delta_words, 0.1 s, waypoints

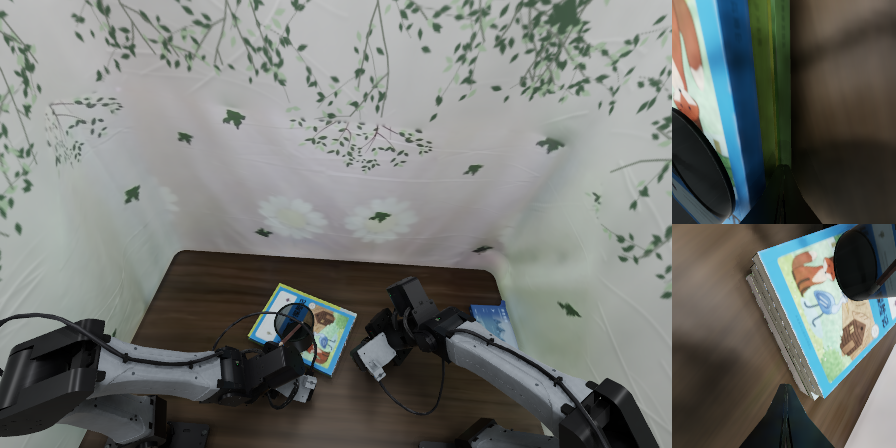R 91 731 313, -54 81 20, -55 -53 64, 0. L -98 795 295, 24 79 56, -32 61 -72, 0. Camera 826, 2 73 68, 100 -3 0

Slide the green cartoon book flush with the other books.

R right 1 down 1 tipright 1 L right 2 up 5 away 5 tipaway 2 ccw 1 tipright 1
